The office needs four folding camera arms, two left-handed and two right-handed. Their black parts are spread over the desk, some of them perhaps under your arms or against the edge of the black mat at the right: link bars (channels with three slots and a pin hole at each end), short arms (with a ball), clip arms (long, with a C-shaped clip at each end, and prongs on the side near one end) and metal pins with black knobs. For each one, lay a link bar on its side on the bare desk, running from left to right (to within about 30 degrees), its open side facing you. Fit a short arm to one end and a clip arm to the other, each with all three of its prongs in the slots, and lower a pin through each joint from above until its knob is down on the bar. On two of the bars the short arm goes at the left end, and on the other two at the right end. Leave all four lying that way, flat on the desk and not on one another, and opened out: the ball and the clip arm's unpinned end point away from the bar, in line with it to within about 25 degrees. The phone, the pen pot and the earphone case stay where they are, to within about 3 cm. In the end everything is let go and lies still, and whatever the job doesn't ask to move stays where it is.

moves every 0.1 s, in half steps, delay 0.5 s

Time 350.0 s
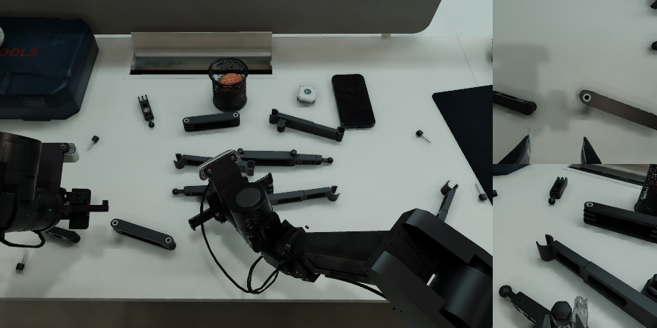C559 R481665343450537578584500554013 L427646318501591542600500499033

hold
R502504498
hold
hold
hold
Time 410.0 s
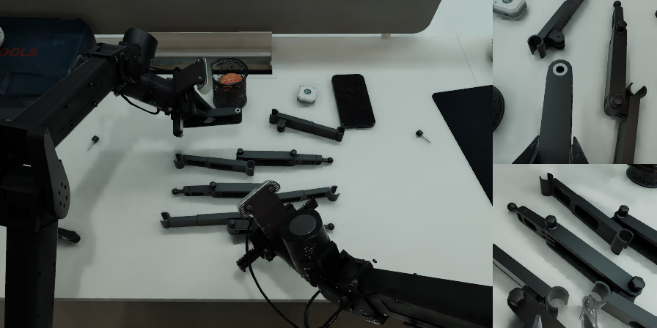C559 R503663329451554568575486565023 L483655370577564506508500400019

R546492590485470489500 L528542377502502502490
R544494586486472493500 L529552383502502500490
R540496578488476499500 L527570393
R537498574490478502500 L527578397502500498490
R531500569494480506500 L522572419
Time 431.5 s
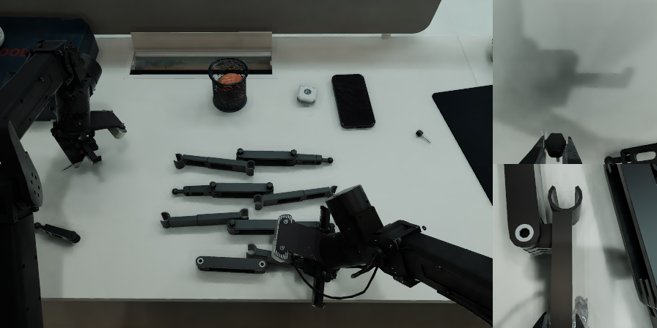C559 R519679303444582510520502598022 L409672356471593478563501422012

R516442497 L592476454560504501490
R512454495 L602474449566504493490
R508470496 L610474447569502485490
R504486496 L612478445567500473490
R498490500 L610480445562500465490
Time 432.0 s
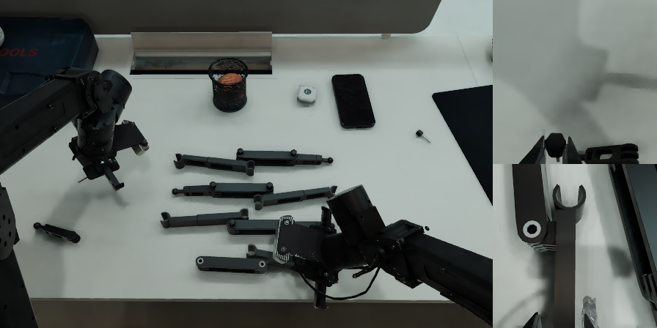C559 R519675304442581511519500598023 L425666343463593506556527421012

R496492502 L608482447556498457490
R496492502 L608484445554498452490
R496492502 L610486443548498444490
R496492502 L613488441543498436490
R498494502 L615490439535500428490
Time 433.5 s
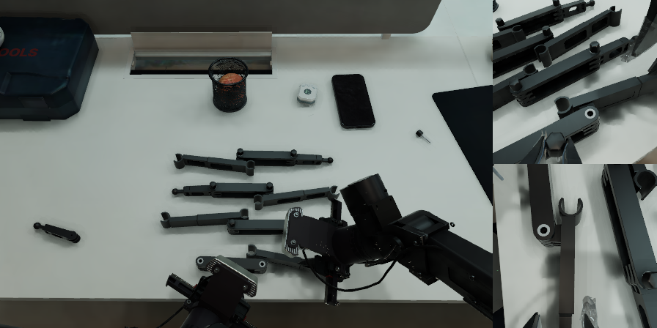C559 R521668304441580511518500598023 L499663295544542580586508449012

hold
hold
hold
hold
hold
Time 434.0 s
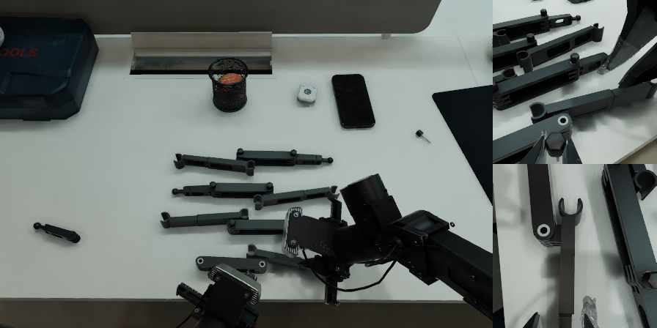C559 R521668304441580511518500598023 L501662294546538580586501450012

hold
R516486505496514496500 L506498510
R533470511494528494500 L511498518
R573446521487558487500 L522498533
R605432525481584481500 L530498543
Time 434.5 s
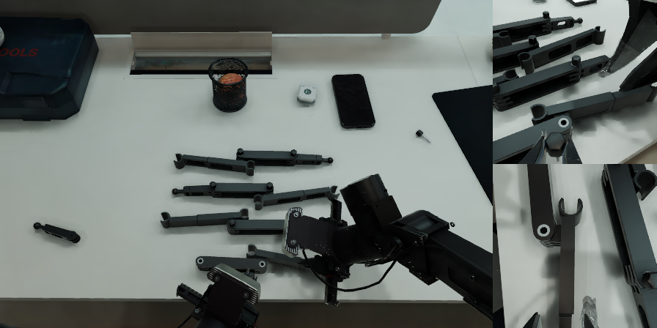C559 R521668304441580511518500598023 L501662294546537581587500451012

R625432528479602481500 L526502535
R633442526477612483500 L519510521
R639460528481618487500 L510518508
R641470528487620489500 L506518502
R617488521494600490500 L504510498
R591496518498580492500 L502506498
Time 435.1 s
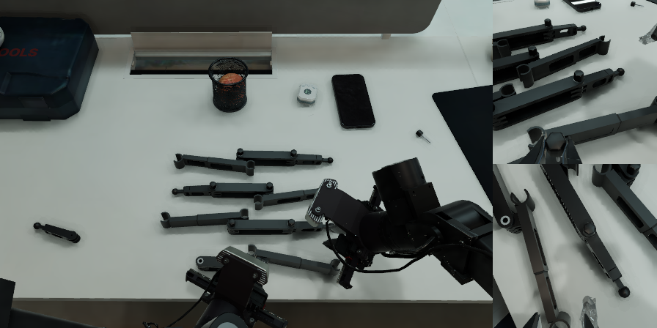C559 R538653310458586530562503579023 L505661302544537582588499452012

R550502510498544494500
R522502505500520496500
R510502500500506498500
R508502500
R506502500
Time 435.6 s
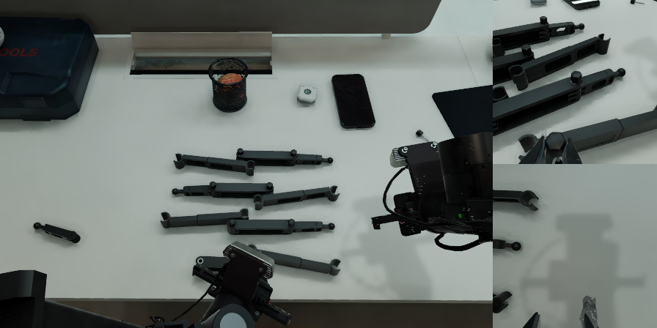C559 R566646316496591542600501508023 L506664303545537581588499452012

R504502500
R504502500
R504502500
hold
hold
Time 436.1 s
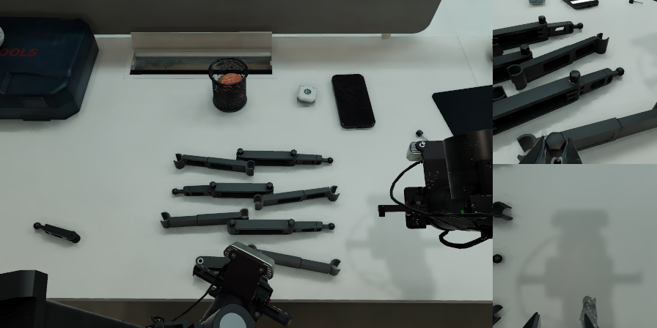C559 R568646317499591542600501501023 L506664303546537581587500451012

hold
hold
L498500500
hold
L500508500
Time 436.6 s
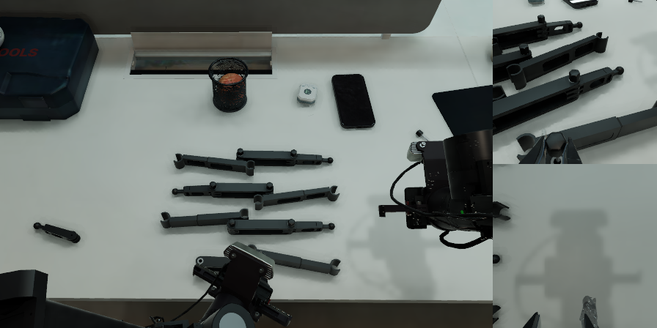C559 R568646317500591542600500500023 L506664303546538581587500451012

L500516500
L500522498
L500520500
L500510500
hold
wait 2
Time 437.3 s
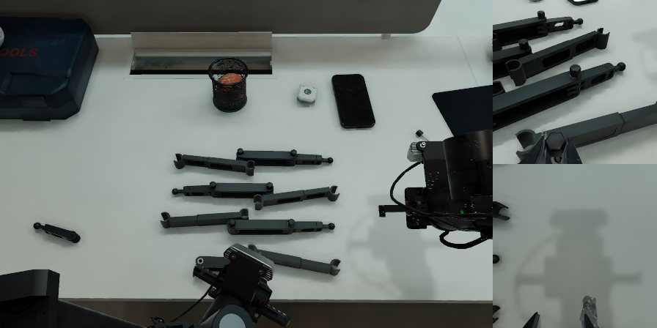C559 R568646317500591542600500500023 L506667302546538581587500451012

hold
L500508500
L500518500
L500522500
L500520500
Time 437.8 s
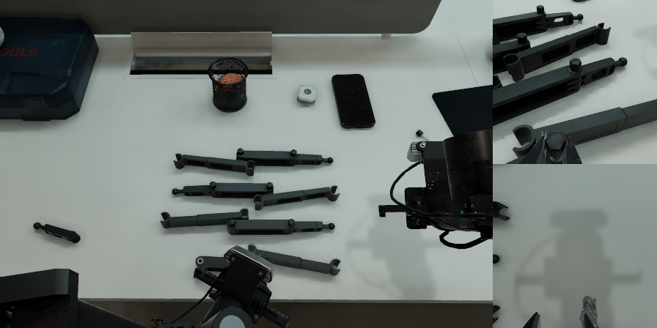C559 R568646317500591542600500500023 L506669302546538581587500451012

L500510500
L500504500
L498504498
L498506498
L498506498
L498504498
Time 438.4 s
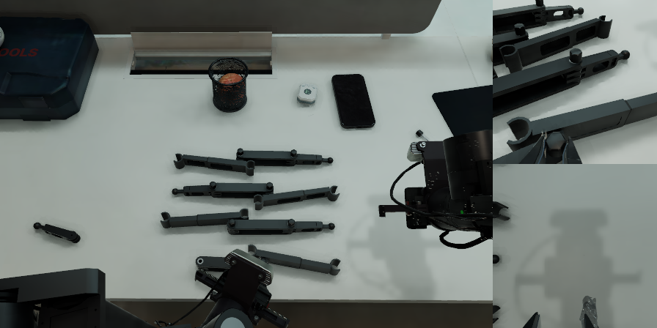C559 R568646317500591542600500500023 L506672303546537581587499451012

L498504498
L500504498
L498504498
L498504498
L500504500
L500504500
L498504498
R509500520498494498500 L500504498500502500514
R518498539496490498500 L500502500500502500513
R534500579496476498500 L498500500500500500509
R547504608496466498500 L494498502
R556520622496460498500 L490492494
R554526622498458500500 L487484489
R551538616500458502500 L481470477500498502500
R549544612502458502500 L479454469
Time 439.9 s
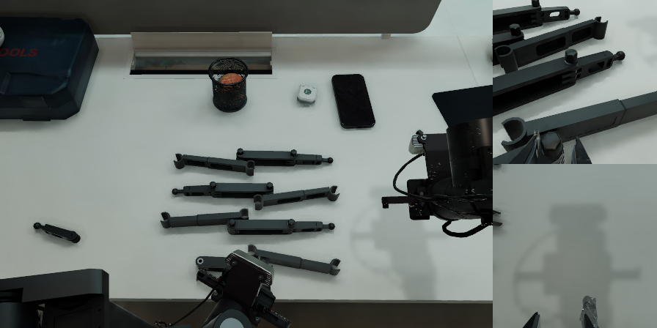C559 R572646324499592539600499504023 L507672302547537580586498450023

R545554608502460502500 L467454485505498514500
R543558604504462504500 L456464504505498532500
R538562594504466506500 L445474517506502550500
R536562586504470506500 L441478521505504558500
R523544557504478504500 L435482521499510564500
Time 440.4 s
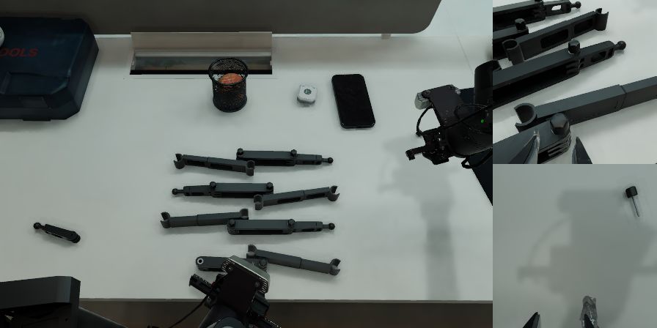C559 R587656354489593535595499532023 L503669297546540579586502449023

R509526530502484504500 L429484521493514566500
R499504512502490504500 L419484524485518571500
R492496502502494504500 L413486524479522575500
R492494496 L407486524469526571500
R494494498 L403488524461530568500
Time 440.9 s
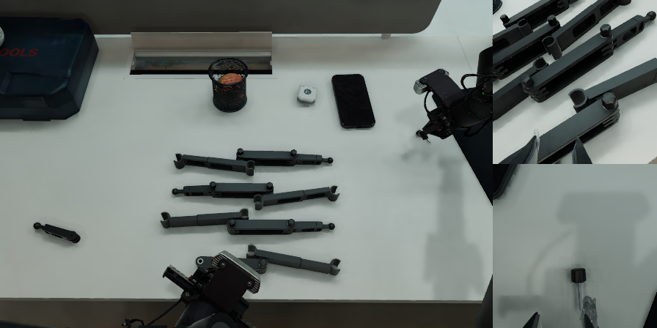C559 R598673377480592534586499552023 L489664299530555578576536446023

R494490500 L407490524454534554500
R494490500 L413494520452536544500
R496492500 L423494520451536530505
R498494498 L427496521453536520505
R498494500 L431498521456534508500
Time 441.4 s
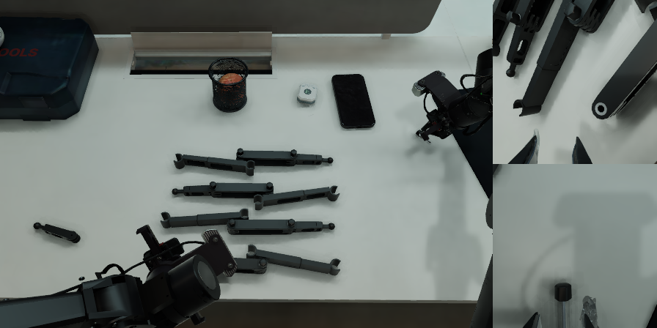C559 R599674379479592534584499554023 L466662305500580559537555425023

R500496500 L433498521458532502500
L435498523460532492500
L435500525461532486500
L433502525467530475500
L431504525471530469500
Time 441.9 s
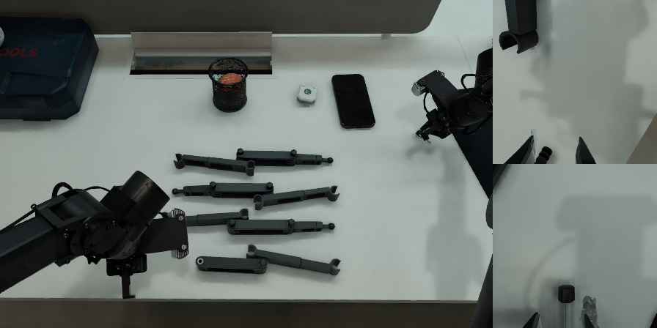C559 R598674379477591534583500555023 L444662309487597522508523403027

L427506527476528461500
L425508529480526455500
L419512530489522444500
L415512530499520438500
L417514530511514437500
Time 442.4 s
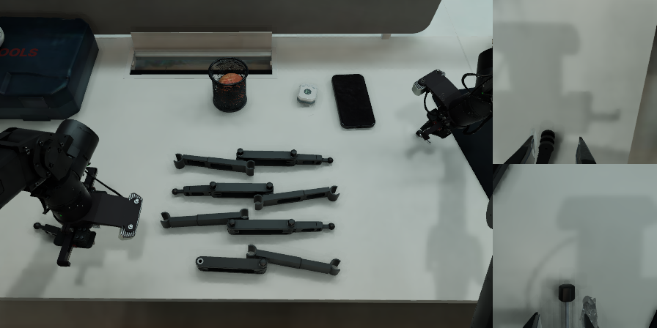C559 R598673379477591534583500555023 L426663314502599489490490401027

L423516530519510441500
L453508520516506461500
L483500513513506479500
L502492510510504492500
L502494508506500498500
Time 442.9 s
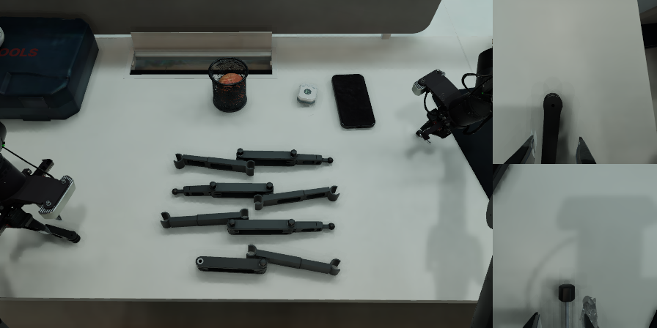C559 R598673379477591534583500555023 L404668320541588477474487404027

L500496506
L500496506
L500496506
L500496506
L498498504
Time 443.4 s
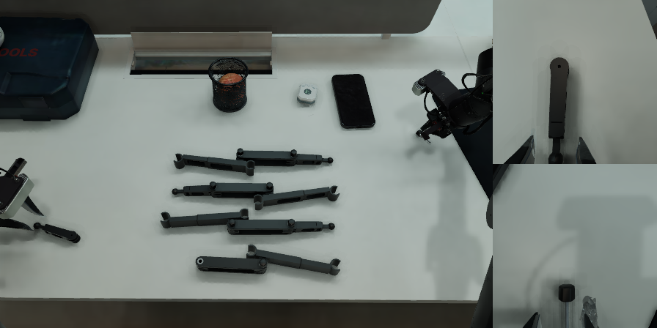C559 R598673379477591534583500555023 L398670322556581481470498405027

L498498504
hold
hold
hold
hold
hold
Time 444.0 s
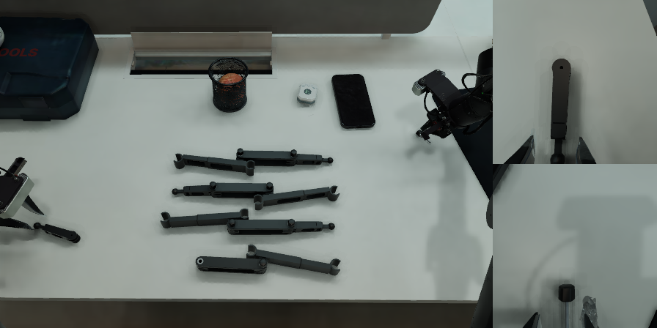C559 R598673379477591534583500555023 L398669323556581482470500404027

R500510502 L502510500
R498520504 L506518500
R498536508 L512538495
R496550508 L516552495
R496548506498500500493 L514548497
R498540502498500500493 L512542497
R500524502498500500478 L508526498
R498518502498500500482 L504514498
R498516500498500500488 L502508498498500498473
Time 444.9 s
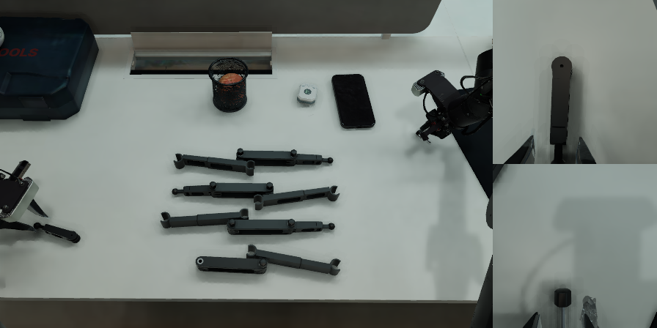C559 R598676380478591535583499555023 L400675322556581483470500404027

R498516498496500500488 L504506496498500498473
R498516498498500500488 L504506496498500498486
R498516496 L502506496498502498488
R500514496 L500506498498502500488
R500514494 L500504498498502500488
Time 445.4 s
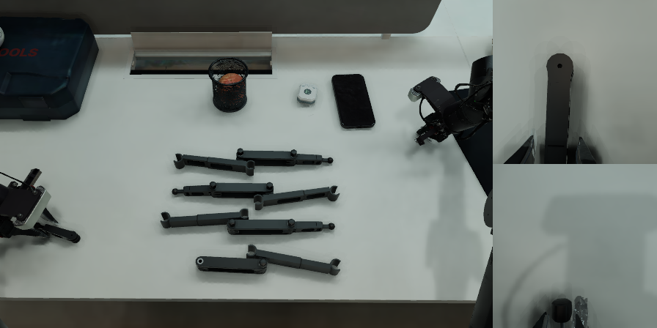C559 R599680380478591535583499555013 L401679322556581483470501404014

R500512494 L498504498
R502510494 L498504498
R502488494 L498504498
R502468494 L498504498
R500456494 L498504498
